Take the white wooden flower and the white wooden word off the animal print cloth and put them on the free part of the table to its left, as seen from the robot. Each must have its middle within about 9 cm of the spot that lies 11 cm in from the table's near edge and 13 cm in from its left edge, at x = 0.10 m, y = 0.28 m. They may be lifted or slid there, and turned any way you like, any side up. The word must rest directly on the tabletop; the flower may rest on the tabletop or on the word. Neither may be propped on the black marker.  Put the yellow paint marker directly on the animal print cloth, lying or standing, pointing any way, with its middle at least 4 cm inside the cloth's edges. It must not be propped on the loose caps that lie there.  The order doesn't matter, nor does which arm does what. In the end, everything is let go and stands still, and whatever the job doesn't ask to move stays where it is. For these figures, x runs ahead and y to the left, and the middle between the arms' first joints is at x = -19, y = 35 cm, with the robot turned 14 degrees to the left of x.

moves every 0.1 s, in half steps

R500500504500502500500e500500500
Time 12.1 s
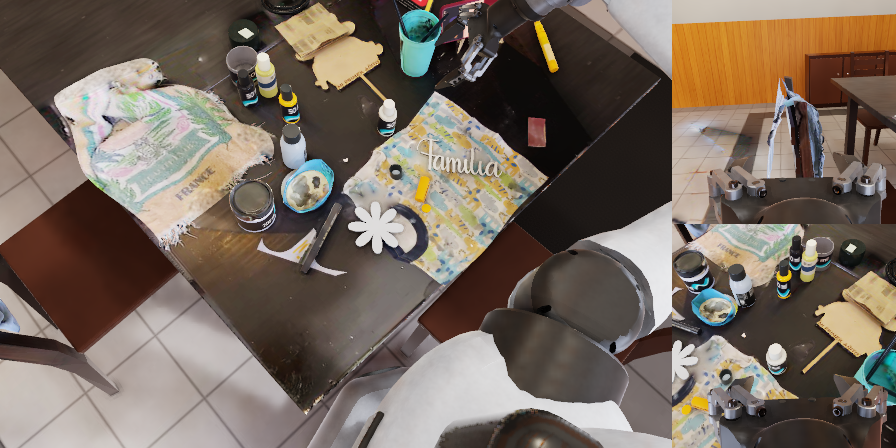C568 R541682394443582502507502600090e635628321 L372675237435524572574500567090e485686127

R498502515501506505500e502500497
R499504532501514510500e504500493
R507510546500524512500e505500491
R512512561502530513500e507502488
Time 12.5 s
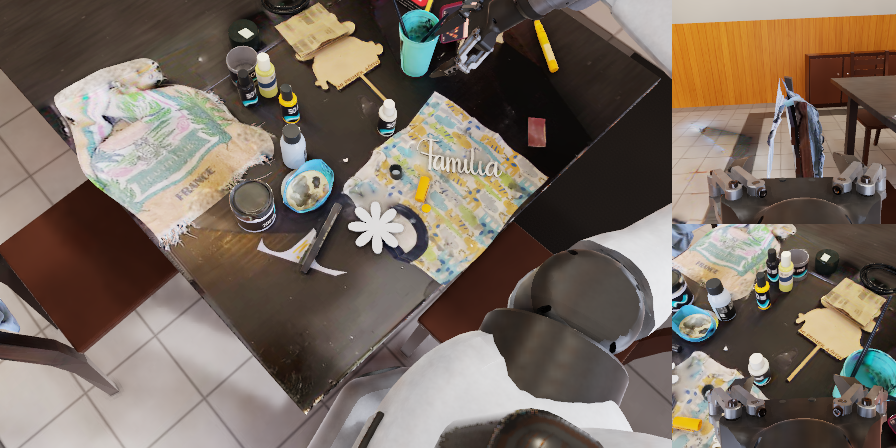C568 R540682402438578511520502598090e635628319 L372675237435524572574500567090e485686127

R524516573502536515500e507502485
R538520584501544517500e508502484
R557528591499550513500e509502482
R575536592497554512500e508502484
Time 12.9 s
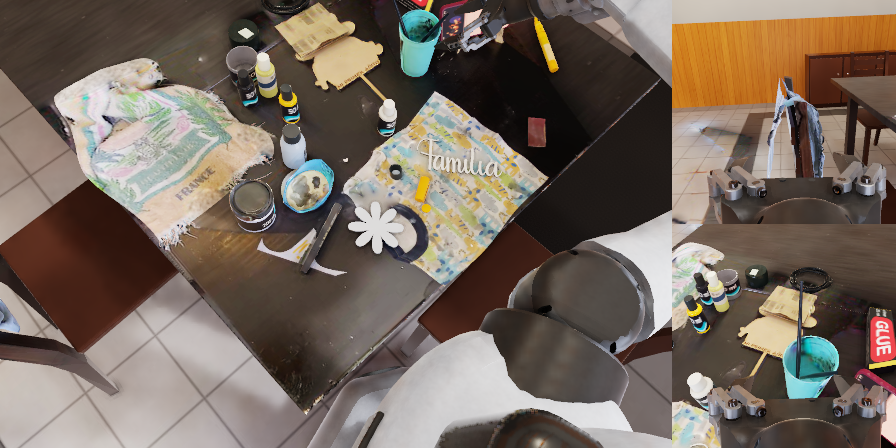C568 R548687420437570533551505586090e637628316 L372675237435524572574500567090e485686127

R596544589497558510500e509502482
R617552581496560507500e510502480
R627558568492558505500e509502482
R638564554490558501500e508502484
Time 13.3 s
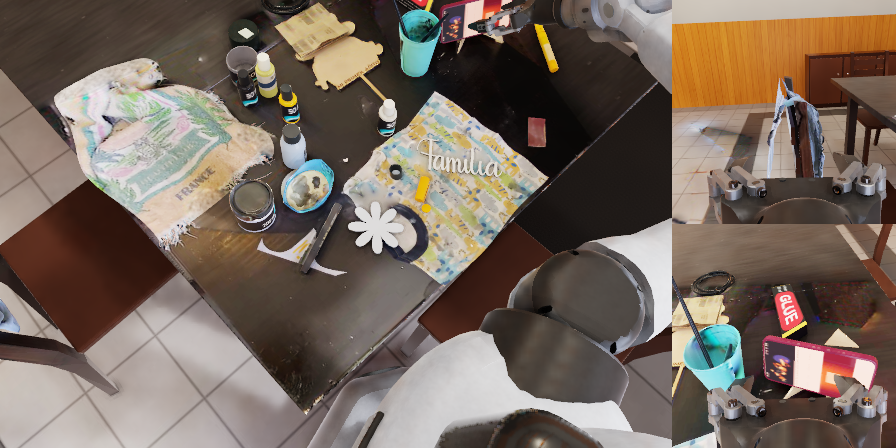C568 R569696435450568553579511560090e638629313 L372675237435524572574500567090e485686127

R641566537489556498500e508502484
R634564518489550498500e508502484
R621560505489544498500e506502487
R601550496490536497500e505500489
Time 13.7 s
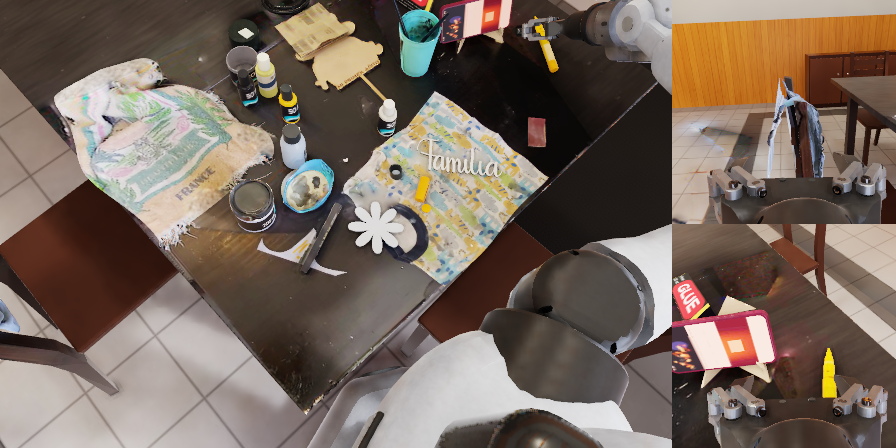C568 R598710440475574563596514522090e640629310 L372675237435524572574500567090e485686127

R575538492492526498500e502500492
R544522494495514497500e502500497
R521510496497506498500e501500498
R504502498
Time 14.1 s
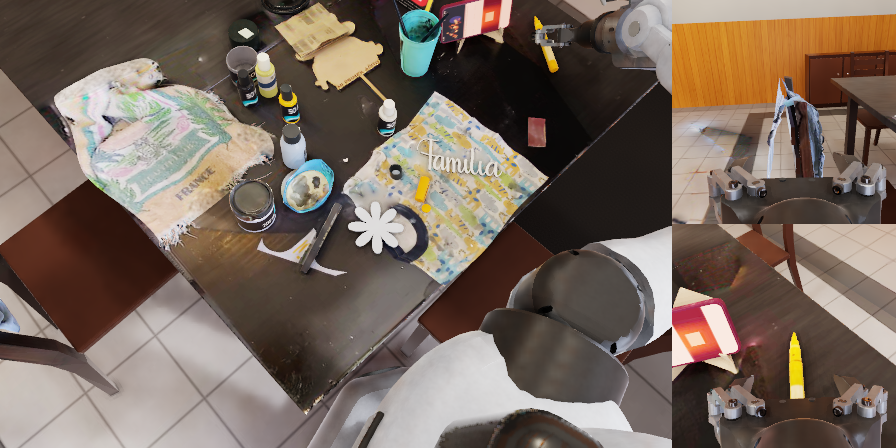C568 R606713439482576562598513513090e640629309 L372675237435524572574500567090e485686127

hold
hold
hold
R499508506500500500470
R499514513500498500470
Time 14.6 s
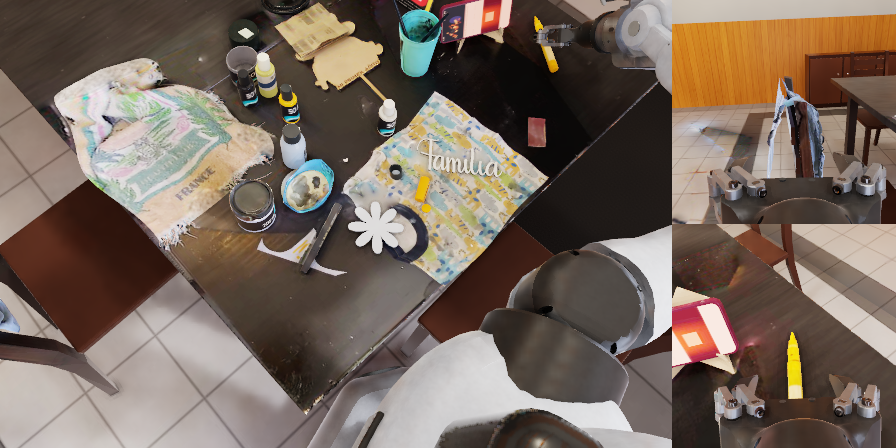C568 R606714440482576562598513513073e640629310 L372675237435524572574500567090e485686127

R497518512500496500469e491482523
R501518510500498500484e492478521
R503514502499500497492
R503510499501500498481
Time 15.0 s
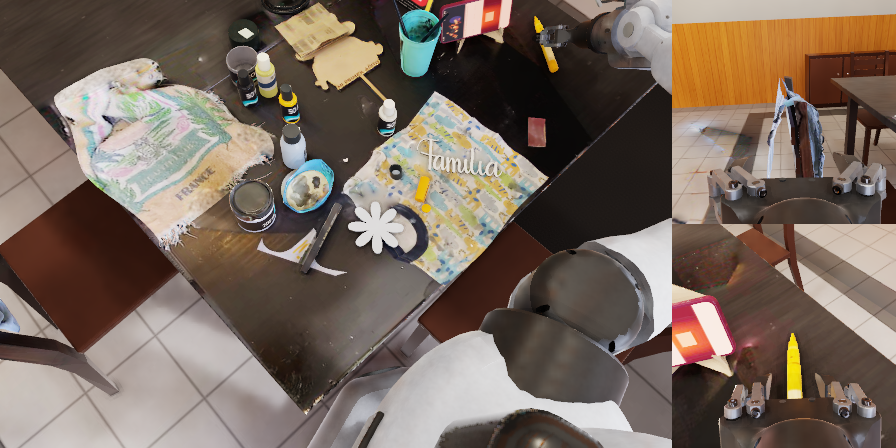C568 R606717441481576562598513514050e638627313 L372675237435524572574500567090e485686127

R501510498500500500482
R499512497500500500474
R497508501500500500483
R497504501500498500471
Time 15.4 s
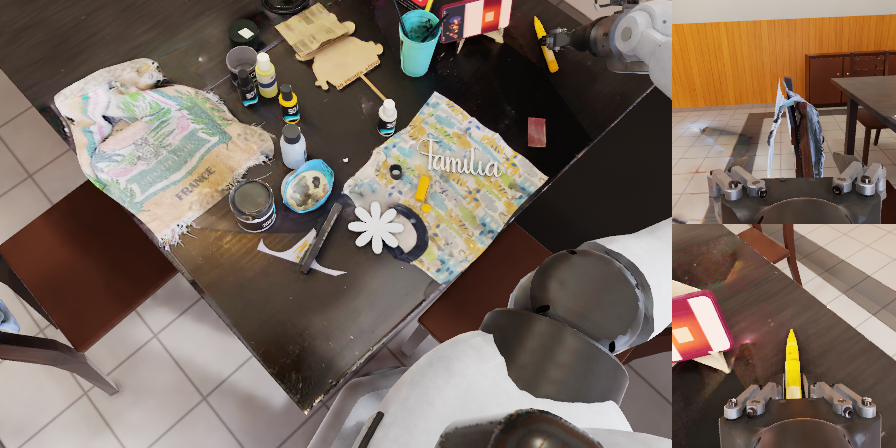C568 R606718441481576562598513514019e638627313 L372675237435524572574500567090e485686127

R499502502500498500478
R502502501500500500484
R500502500500500500484
R498502499500500500484
R498486499
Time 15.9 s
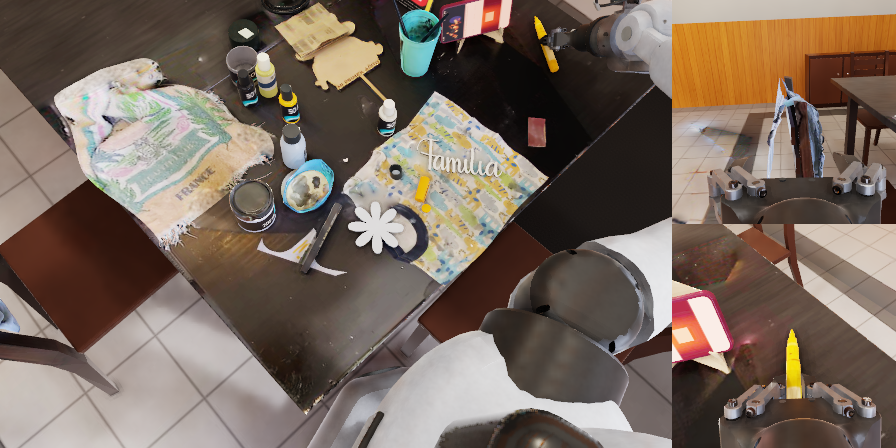C568 R606718441481576562598513514016e638627313 L372675237435524572574500567090e485686127

R500470500
R499462502
R500468500
R500482500
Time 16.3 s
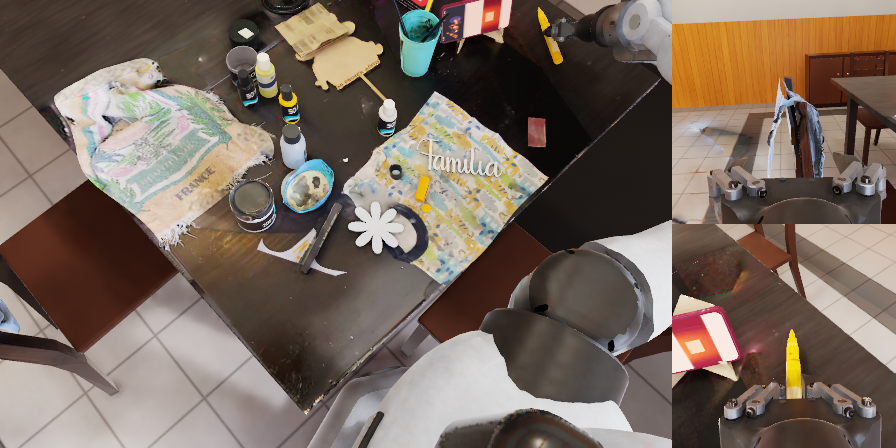C568 R606712441481576562598513514016e639626312 L372675237435524572574500567090e485686127

R502494501
hold
hold
R498498496500498500490e502500497
R489496487503492499490e506500487
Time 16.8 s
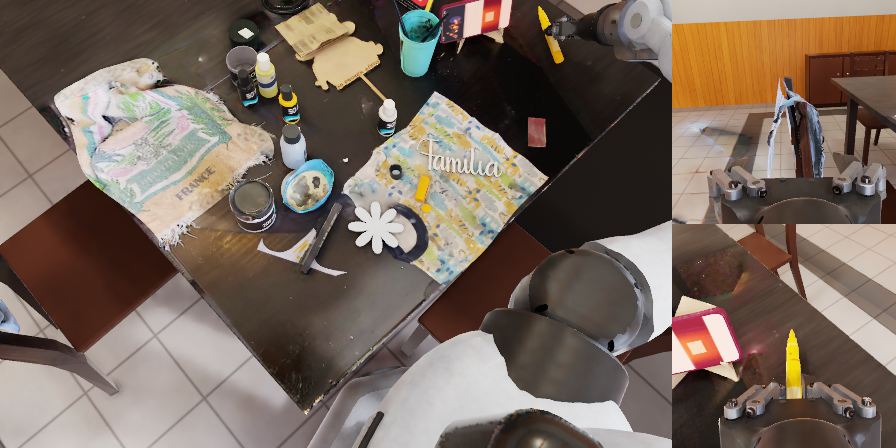C568 R606711441480576562598513516016e639626311 L372675237435524572574500567090e485686127

R477494472504484500490e509502473
R463492457506478501490e515506460
R451490442509470501490e518510448
R438490425509464501490e518512439
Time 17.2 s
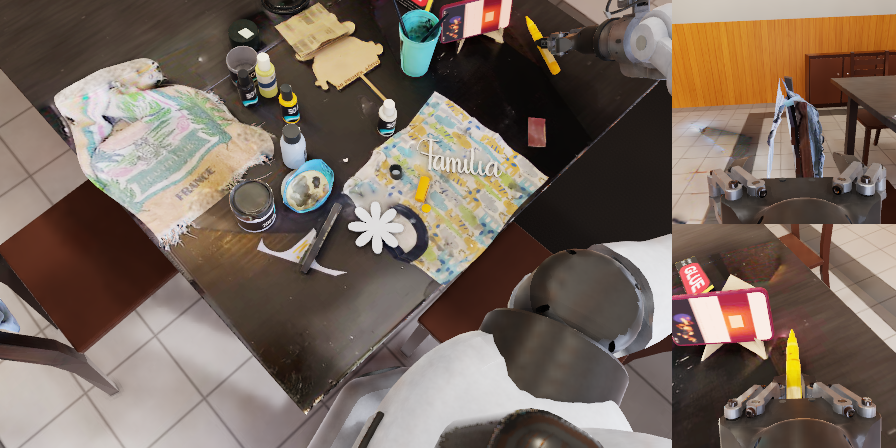C568 R599709431469573561593511534016e642627302 L372675237435524572574500567090e485686127

R429492408509460501490e516514430
R421494391509456501490e515518425
R417498375507452500490e512520418
R415500362505450499490e508522418
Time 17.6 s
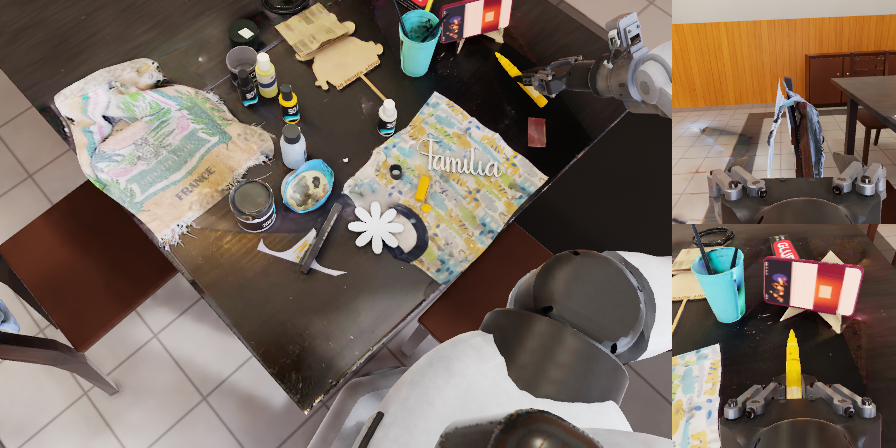C568 R584709407451570552577507564016e645630286 L372675237435524572574500567090e485686127

R419502352504450498490e504524416
R424506348502452497490e499524417
R431508351500454496490e496524422
R442510357501456494490e492524428
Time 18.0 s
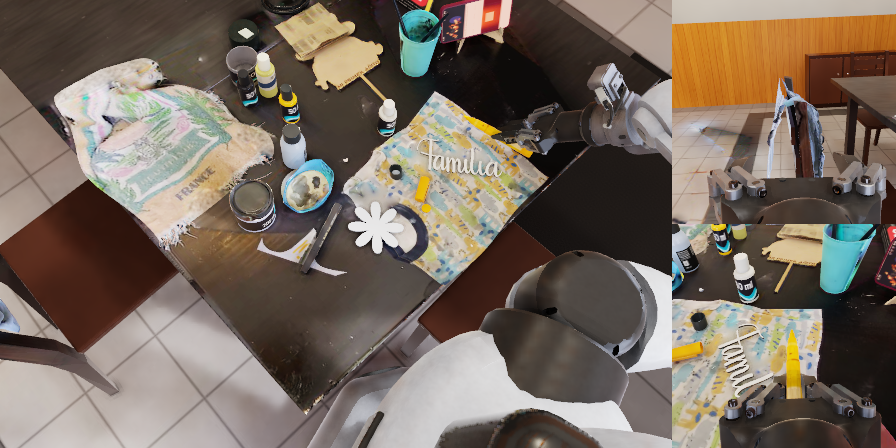C568 R571711376440572533550503586016e644635270 L372675237435524572574500567090e485686127

R452512370501462494490e489522433
R462512386500468493490e489520444
R472510408500472493490e489518456
R479506434499480495490e491514469
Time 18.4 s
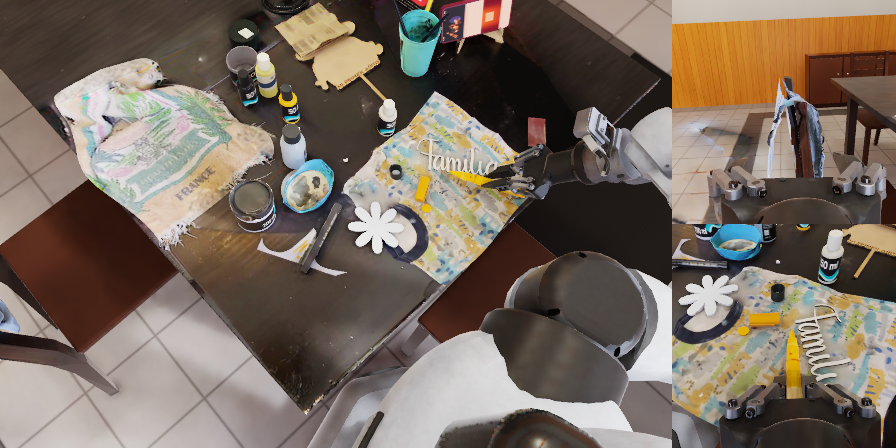C568 R566713356438576520532501595016e643638259 L372675237435524572574500567090e485686127

R486504461499490497490e494508482
R492500483e498504492
R495500492
hold
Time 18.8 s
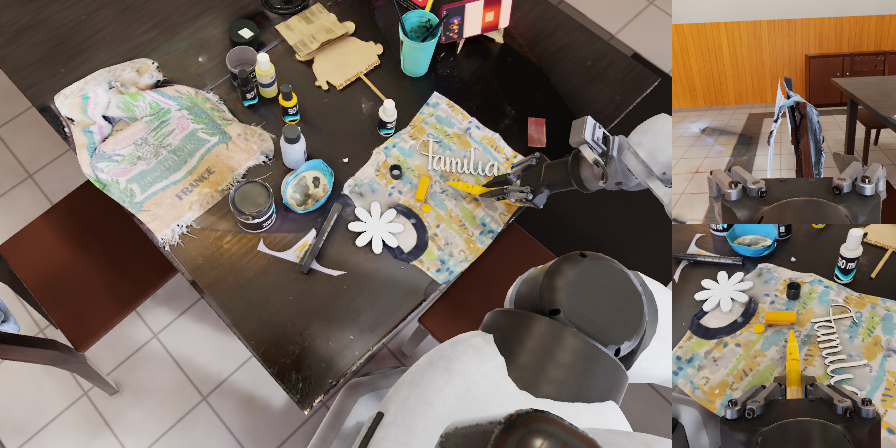C568 R564713351439577517528500596016e642639257 L372675237435524572574500567090e485686127

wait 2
R498510499
R500518500
R502520501
R501510503
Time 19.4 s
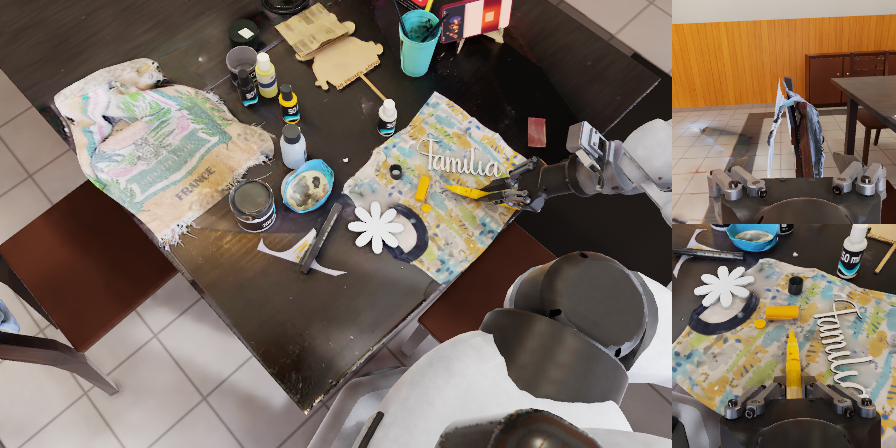C568 R564716351438577517527501596016e642640257 L372675237435524572574500567090e485686127

R499506502
R501508503
R501508503500500500517e504490509
R501504503500500500517e504488509
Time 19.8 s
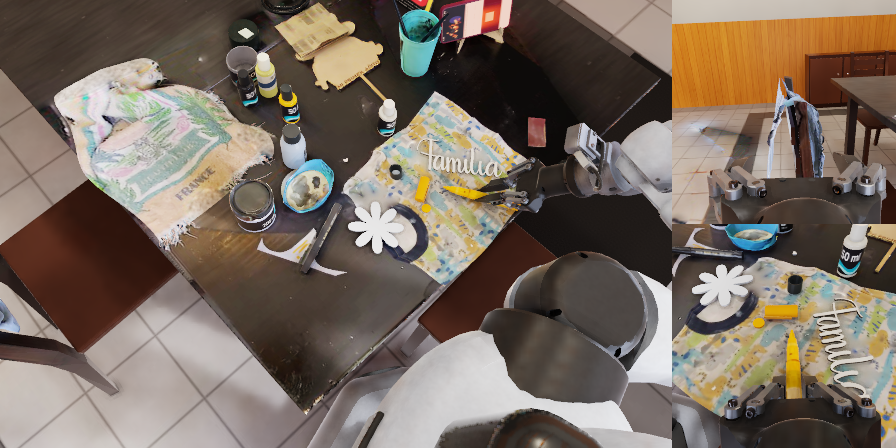C568 R564717351438577517527501596022e642640258 L372675237435524572574500567090e485686127

R503502499500500500514
hold
hold
hold
hold
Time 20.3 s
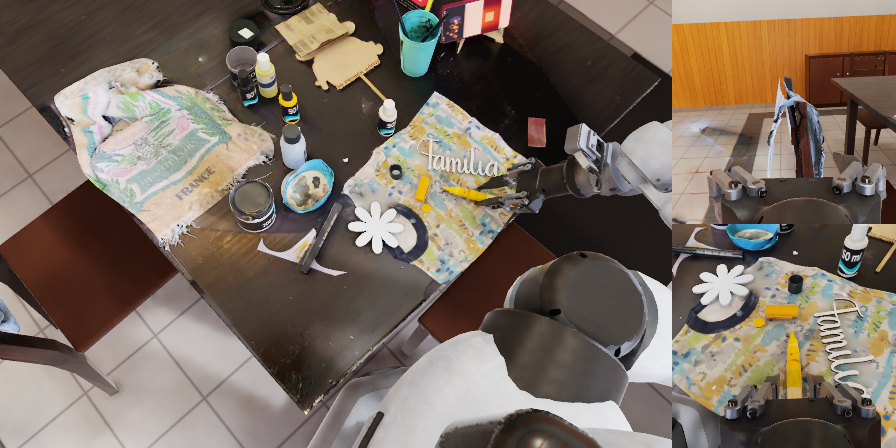C568 R564718351438577517527500596031e642639258 L372675237435524572574500567090e485686127

R502484501500500500523
R500468500500500500523
R500464500500500500540
R500468500500498500539
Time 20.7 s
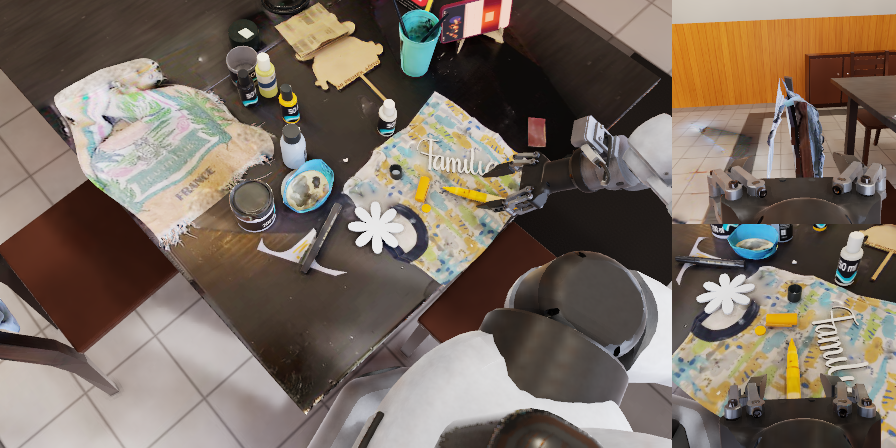C568 R564712351438576517527501596069e642637257 L372675237435524572574500567090e485686127

R502482501499498497528
R500494500499500497512
hold
hold
